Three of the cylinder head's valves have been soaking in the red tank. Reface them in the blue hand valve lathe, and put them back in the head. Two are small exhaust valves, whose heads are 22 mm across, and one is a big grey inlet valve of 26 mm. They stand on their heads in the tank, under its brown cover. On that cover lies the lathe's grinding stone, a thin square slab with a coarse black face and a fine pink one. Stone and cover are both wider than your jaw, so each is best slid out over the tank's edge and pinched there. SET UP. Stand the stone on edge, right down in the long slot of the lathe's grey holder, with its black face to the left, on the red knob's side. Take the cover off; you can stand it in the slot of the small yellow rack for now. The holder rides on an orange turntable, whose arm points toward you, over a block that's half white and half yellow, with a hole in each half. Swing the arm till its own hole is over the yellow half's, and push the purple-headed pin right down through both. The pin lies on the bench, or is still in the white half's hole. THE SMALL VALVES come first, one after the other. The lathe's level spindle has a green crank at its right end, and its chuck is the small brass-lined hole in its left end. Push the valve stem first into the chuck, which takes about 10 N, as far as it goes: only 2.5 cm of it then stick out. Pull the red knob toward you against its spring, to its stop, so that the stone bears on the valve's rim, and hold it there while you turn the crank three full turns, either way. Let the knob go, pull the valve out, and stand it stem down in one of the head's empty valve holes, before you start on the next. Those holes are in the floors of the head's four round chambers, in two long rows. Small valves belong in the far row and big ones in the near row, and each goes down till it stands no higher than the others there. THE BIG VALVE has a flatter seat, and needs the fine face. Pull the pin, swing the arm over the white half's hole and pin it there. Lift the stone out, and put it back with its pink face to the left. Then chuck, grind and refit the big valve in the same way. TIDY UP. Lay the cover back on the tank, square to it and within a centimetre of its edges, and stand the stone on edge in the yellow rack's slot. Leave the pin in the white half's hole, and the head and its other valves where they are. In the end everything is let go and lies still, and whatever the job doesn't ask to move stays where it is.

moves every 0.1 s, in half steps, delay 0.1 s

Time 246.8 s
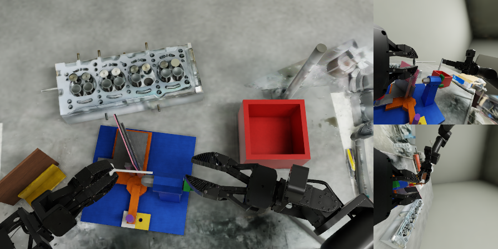C571 R506694291406511532531496595033e612697200 L461703293575511565511595471026e382653189

R544604464540498444500e546440460 L439570490507500527490e498486500
R541612470534496441500e542446480 L456558502504500521490
R530598485528492447500 L482542518501500512490
R517590492521490452500 L501530534
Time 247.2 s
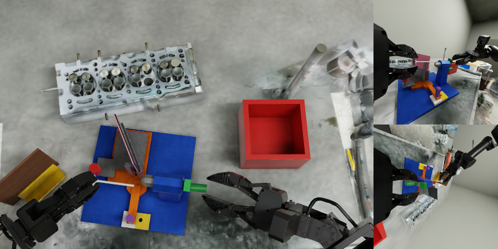C571 R514716286416540536519459589033e621687196 L452715294572520566496597474026e382652190

R506548499511494473500 L512514521
R496510496501496494500 L512506503
L506502499
L504500498
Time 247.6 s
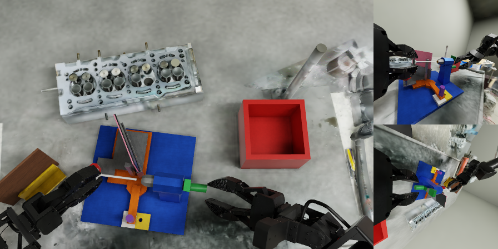C571 R515722286420548536511453587033e624685199 L454717296572521566496597474026e380651195

hold
hold
R487510505 L504500500
R477518512 L508500501
R470522517 L510500499
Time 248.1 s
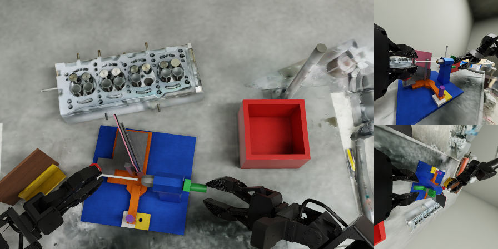C571 R513724287420548536511453588033e623687201 L454717296572521566496597474026e380651195

R468520517500502498500 L512500497
R481512510 L512500497
R492502501 L512500497
L512502497
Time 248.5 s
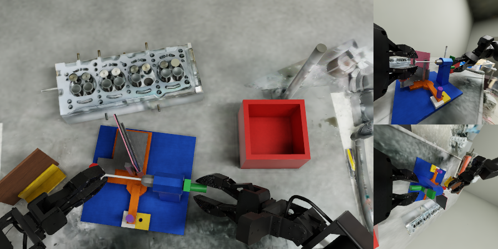C571 R509726289420549536511453587033e620692204 L457717296572520566496597475026e380651196

L512502497
L508500497
hold
hold
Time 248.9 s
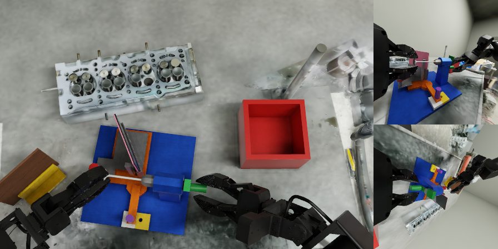C571 R509726289421549536511453587033e620692204 L458717296572520566496597474026e380651196

hold
R500500502500500500466 L508500497
R500500500500500500466 L517500496
R500498500500500500477 L521500494
R500498500500500500482 L521500494
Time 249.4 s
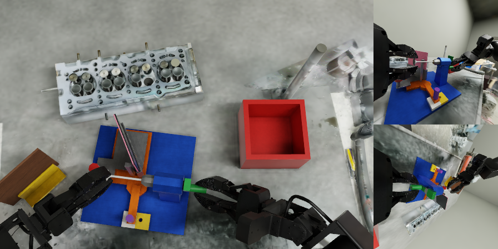C571 R509726289421549536511453587019e620692204 L460717295572520566496597474026e380651197

R500500500500500500482 L521500494
R500500500500500500482 L519500494
L519502496
L519502496
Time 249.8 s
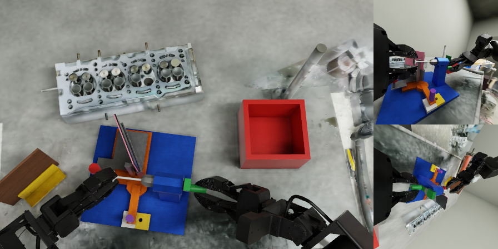C571 R509726289421549536511453587019e620692204 L464717295572520566496597474026e380650198

L523500494
L527500495
L529500495
L531502493
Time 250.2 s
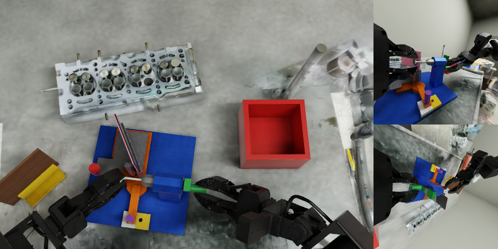C571 R509726289421549536511453587019e620692204 L468717294572521566496597474026e379650201

L527500495
L523500494
L517500496
L515500495
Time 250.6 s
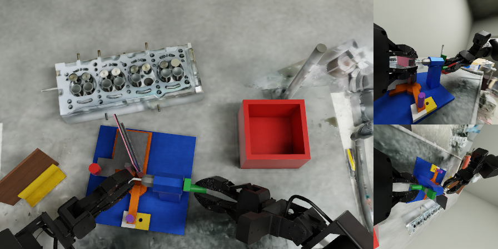C571 R509726289421549536511453587019e620692204 L472717294572521566496597474026e379649205

L508500497
L504500496
L504500496
L504500496
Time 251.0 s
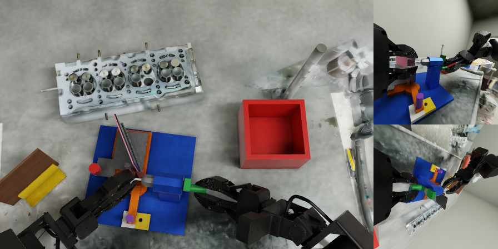C571 R509726289421549536511453587019e620692204 L473717294572520566496597475026e379649205

L504500496
L504500496
L504500496
L504500496
L504500496
L504500496
L504500496
L504500496
L504500496
L502500498500502498514
L500500500500502498513
L477498494498502500511
L446496493498498502505
L431496509473488511500
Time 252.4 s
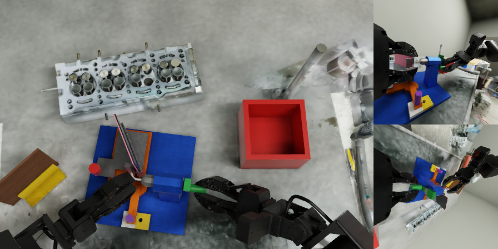C571 R509726289421549536511453587019e620692204 L470717291574521564496596472037e380650200

L432498519446482521500
L443482524437484524500
L453488525431488525500
L467492527429492525500e477462592
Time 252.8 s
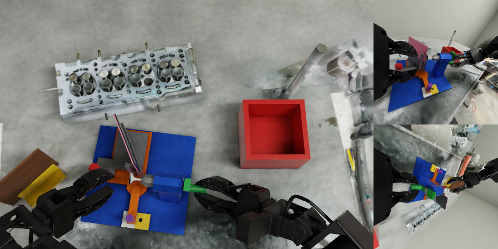C571 R509726289421549536511453587019e620692204 L457720293560563549487568428038e381650194

L475498528427494525500e478450638
L465512531429492529500
L448524539432486535500
L456536540451484529500
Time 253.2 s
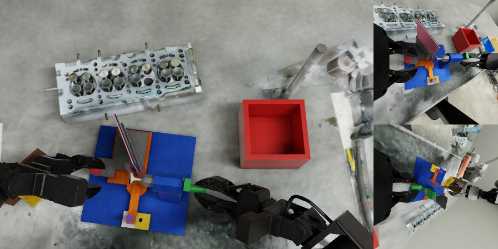C571 R509726289421549536511453587019e620692204 L450724296541591507483515403038e380642218

L468546537468486523500
L485552511483492512500
L502548496
L502528478
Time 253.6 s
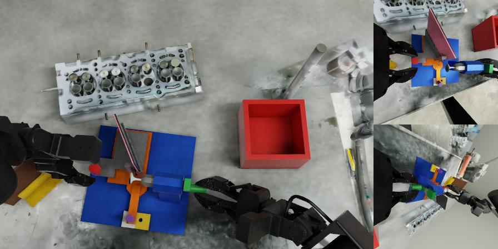C571 R509726289421549536511453587019e620692204 L447733299532595497488500401038e383639234

L495510471
L494504463
L494502461
L495502467
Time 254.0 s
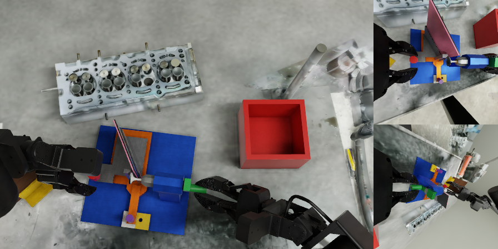C571 R509726289421549536511453587019e620692204 L447734294532595498488501401039e382640231

L495502473
L496502483
L497504486
L497504488
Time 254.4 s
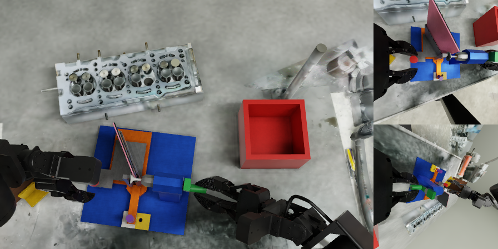C571 R509726289421549536511453587019e620692204 L447734292531595499488503401041e381641228

L497504488
L497504488
L497504488
L497504488
L497504488
L497504488
L497504488
L497504488
L497504488
L497504488
R501496512 L497504488
R502492524 L497504488
R503482532 L497504488
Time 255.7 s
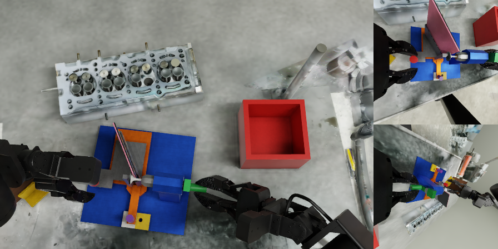C571 R509726291421549536511453588019e619693206 L447734292531595499488503401041e381641228

R505472535 L497504488
R503462530 L497504488
R503454526 L497504488
R501450510 L497504488
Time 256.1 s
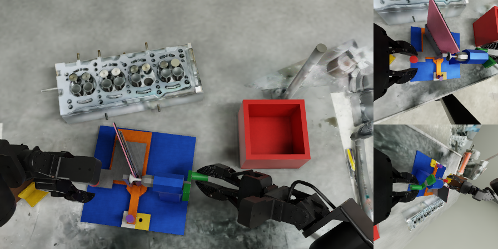C571 R510720297421549537511453588019e618694210 L447734292531595499488503401041e381641228

R500452498 L497504488
R497458486 L497504488
R496462479 L497504488
R495470469 L497504488
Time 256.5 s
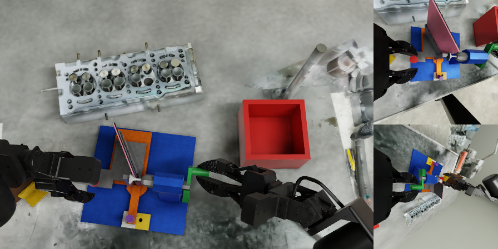C571 R509712295421549537512453587019e619694210 L447734292531595499488503401041e381641228

R494474463 L497504488
R492486457e502490464 L497504488
R493494455e502488458 L497504488
R493506455 L497504488
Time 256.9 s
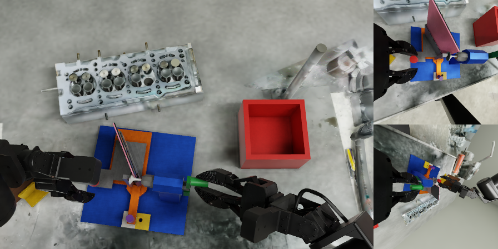C571 R508709287421549537511452587019e620692206 L447734292531595499488503401041e381641228

R494516457 L497504488
R494526461 L497504488
R495534467 L497504488
R496540478 L497504488
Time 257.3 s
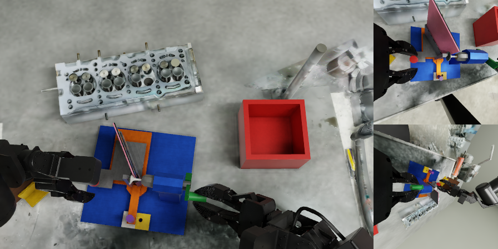C571 R508712281421548537512452587019e621689200 L447734292531595499488503401041e381641228

R497546486e494496475 L497504488
R498544500e490504483 L497504488
R501542510 L497504488
R502536520 L497504488
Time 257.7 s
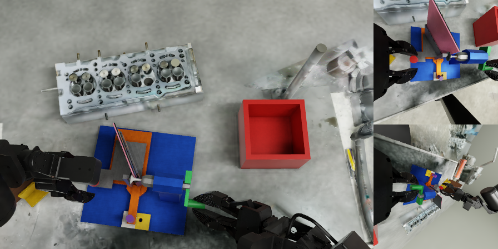C571 R507721280421549537511452587019e620689198 L447734292531595499488503401041e381641228

R503532528 L497504488
R504522537 L497504488
R504514541 L497504488
R506502543 L497504488
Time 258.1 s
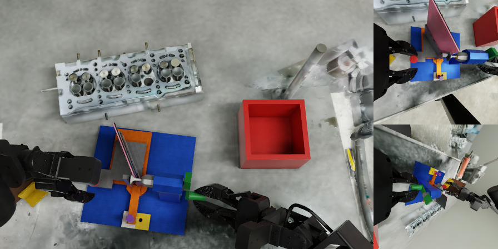C571 R508726287421549536511453588019e618692201 L447734292531595499488503401041e381641228

R506492545 L497504488
R504480541 L497504488
R504470539 L497504488
R503462530 L497504488
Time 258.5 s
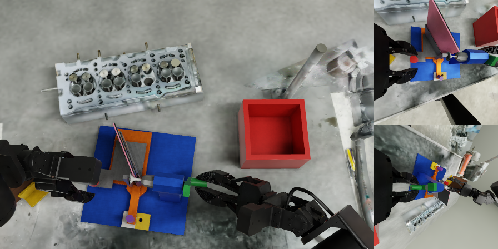C571 R509724294421549536511454588019e617695206 L447734292531595499488503401041e381641228

R504454524 L497504488
R501450510 L497504488
R498452498 L497504488
R497458486e495502491 L497504488
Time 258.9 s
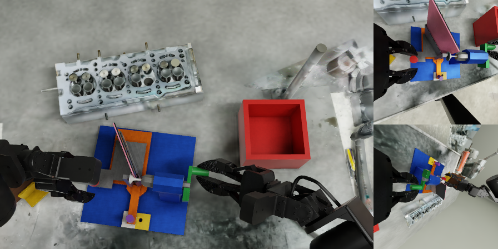C571 R510715297421549537512453587019e616696209 L447734292531595499488503401041e381641228

R496462478e495502485 L497504488
R495470467 L497504488
R494476461 L497504488
R494486457 L497504488
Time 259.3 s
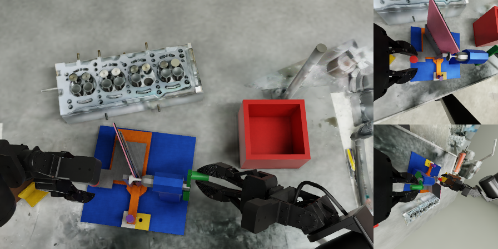C571 R509709291421549537511453587019e616695206 L447734292531595499488503401041e381641228

R494496457 L497504488
R492508457 L497504488
R494516459 L497504488
R495522465e500484458 L497504488
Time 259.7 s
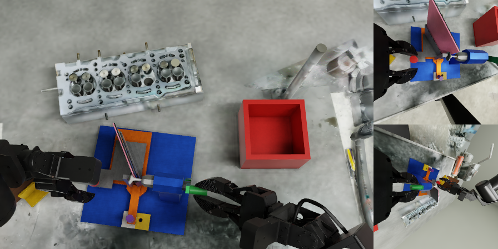C571 R508710283421548537512452587019e618692201 L447734292531595499488503401041e381641228

R497526474e496490463 L497504488
R497516486 L497504488
R499508494 L497504488
R498502496 L497504488
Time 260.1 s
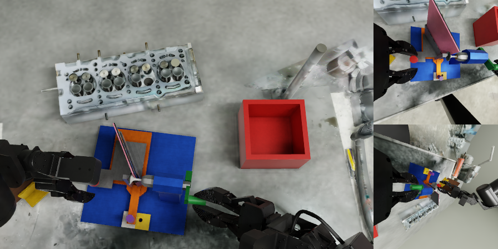C571 R508713280421548537511452587019e618691196 L447734292531595499488503401041e381641228

L497504488
L497504488
L497504488
L497504488
L497504488
L497504488
L497504488
L497504488
L497504488
L497504488
R499512494 L497504488
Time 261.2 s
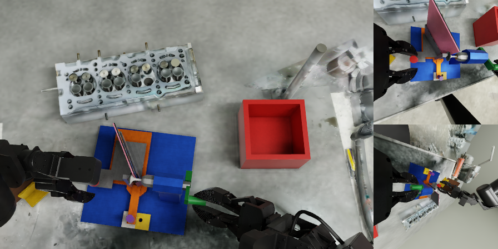C571 R508713280421549537511452587019e618690196 L447734292531595499488503401041e381641228

R497522490 L497504488
R499534492 L497504488
R498540498 L497504488
R501542510 L497504488
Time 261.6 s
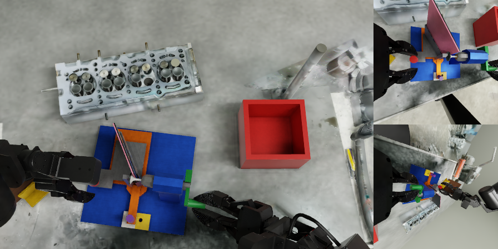C571 R507719279421549537511453587019e618690195 L447734292531595499488503401041e381641228

R502538518e488514501 L497504488
R503532528e485520509 L497504488
R504524537 L497504488
R504514543 L497504488
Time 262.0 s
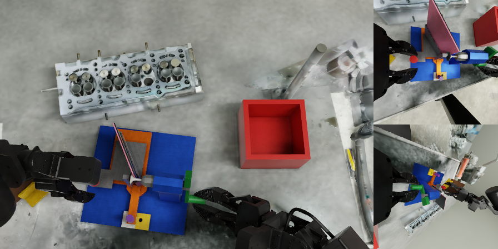C571 R508726284421549536511453588019e616693197 L447734292531595499488503401041e381641228

R506504545 L497504488
R506490543 L497504488
R506482543 L497504488
R504470539 L497504488
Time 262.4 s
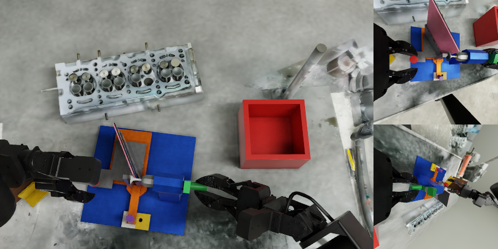C571 R509726292421549536511454588019e614696202 L447734292531595499488503401041e381641228

R505460535 L497504488
R502452522 L497504488
R501448512 L497504488
R498452496 L497504488
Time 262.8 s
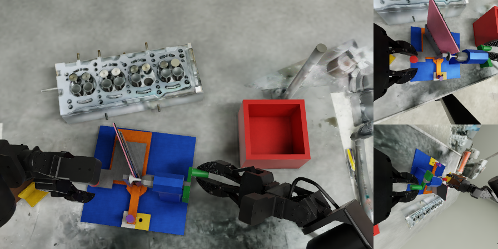C571 R510717297421549537512453587019e613698207 L447734292531595499488503401041e381641228

R497456486 L497504488
R496462476 L497504488
R495468469 L497504488
R494478461e499492468 L497504488
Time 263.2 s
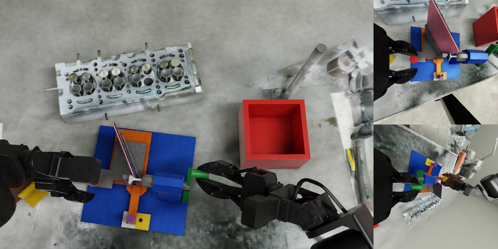C571 R509710293421549537512453588019e614698206 L447734292531595499488503401041e381641228

R492486457e500490460 L497504488
R493498455 L497504488
R493508455 L497504488
R494520459 L497504488
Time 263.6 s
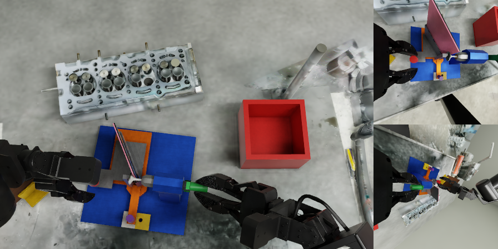C571 R508709285421549537512452587019e614695199 L447734292531595499488503401041e381641228

R494528461 L497504488
R495538471e498482460 L497504488
R496544478e493488465 L497504488
R499546492 L497504488
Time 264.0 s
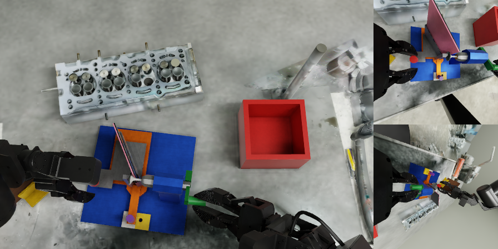C571 R507716279421549537511452587019e615692193 L447734292531595499488503401041e381641228

R500544502 L497504488
R500540516 L497504488
R502538524 L497504488
R503528532 L497504488
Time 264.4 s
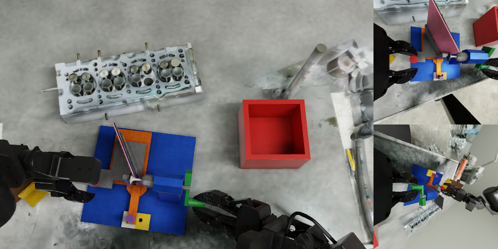C571 R508724282421549537511453587019e614693193 L447734292531595499488503401041e381641228

R504520539 L497504488
R504506543 L497504488
R506498545 L497504488
R504486543 L497504488
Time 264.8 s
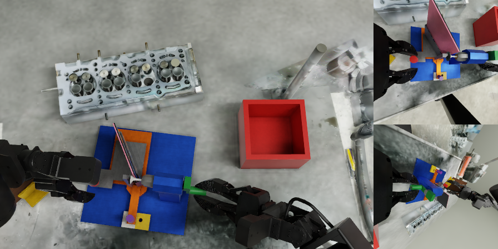C571 R509726290421549536511453588019e613696199 L447734292531595499488503401041e381641228

R504476541 L497504488
R503464532 L497504488
R503458526 L497504488
R502456516 L497504488
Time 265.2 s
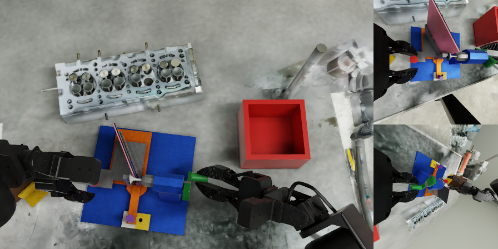C571 R510721296421549536511454588019e612699204 L447734292531595499488503401041e381641228

R499458506 L497504488
R500478500 L497504488
R500494498 L497504488
Re495502493 L497504488
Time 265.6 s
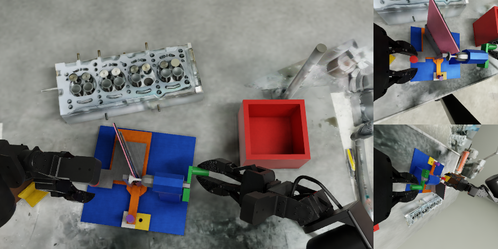C571 R510716297421549537511453587019e611700206 L447734292531595499488503401041e381641228

L497504488
L497504488
L497504488
L497504488
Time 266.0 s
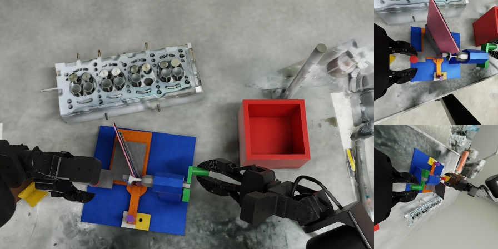C571 R510716297421548537511452587019e611700206 L447734292531595499488503401041e382641229

L497504488
L497504488
L497504488
L497504488
L497504488
L497504488
L499502506
L502502524
L502502538
L502500542
L495472534504498498500
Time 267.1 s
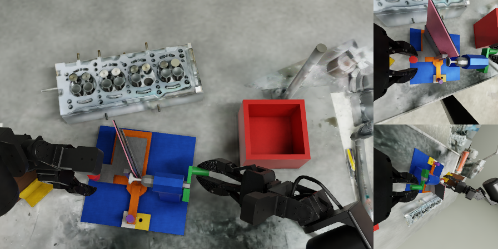C571 R510716297421548537511452587019e611700205 L447734297532595496488500401039e382640231

L488446523506498497500
L516442504536500486500
L548450487565504474500
L547466471570510467500
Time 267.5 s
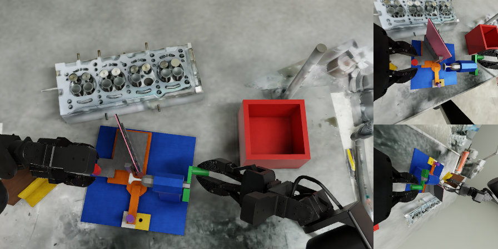C571 R510716297421548537511452587019e611700205 L451723299541589520488527405039e381641220

L534478477568514465500
L516492484564518464500
L505498488562522464500
L505504488562522468500e499498514
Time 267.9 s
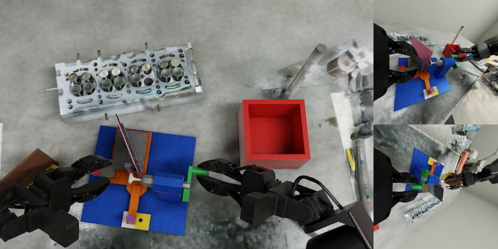C571 R510716297421548537511452587019e611700205 L459717297567554551489575435039e379647200

L516506485563524472500e495498552
L526506481554526479500
L526506483548522485500
L513506491525512492500
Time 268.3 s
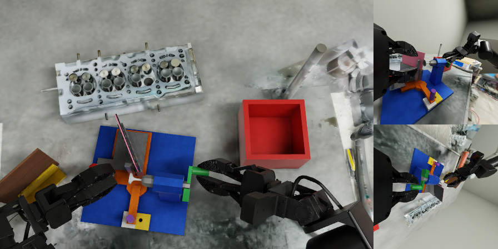C571 R510716297421548537511452587019e611700205 L464715295583517553496597475039e379648207

L498510498
L494502503
L496502504
L496502504
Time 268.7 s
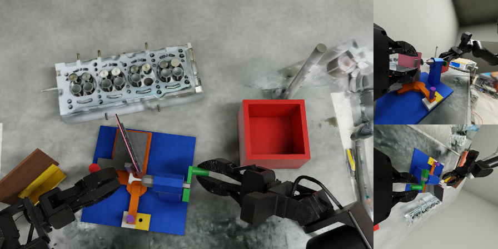C571 R510716297421548537511452587019e611700205 L465717294584516552496597476039e379648210

L496500502
hold
hold
L514500499
L533500495
